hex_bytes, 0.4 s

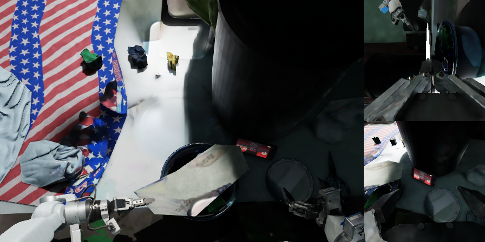R 335 961 212, -26 57 78, 95 3 30, 101. L -89 1031 175, 98 5 18, -5 100 -1, 2. Camera 1188, 0 92 39, 100 0 0

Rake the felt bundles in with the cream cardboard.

80080080080080080000067B64C6AF7776C88D7FFF
